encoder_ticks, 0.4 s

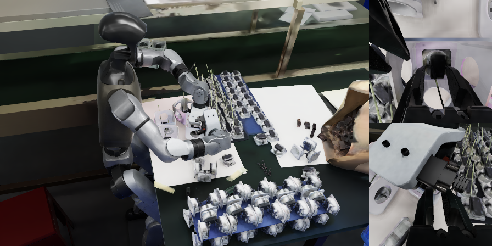R joints -48 -43 40 31 32 -9 74, 284 -54 83, -8 89 -45, 99 10 2, 11. L joints -84 27 -84 11 -14 39 -64, 268 -8 31, -8 -16 -98, -90 43 1, 30. Camera 21 -893 933, 16 71 -69, 98 -21 1
1498,1563,2506,2403,2412,1947,2895,11,1089,2352,1094,2173,1886,2489,1325,30

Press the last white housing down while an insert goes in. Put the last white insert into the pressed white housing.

1484,1487,2487,2314,2449,2043,2913,11,1063,2451,1165,2076,1837,2483,1297,28
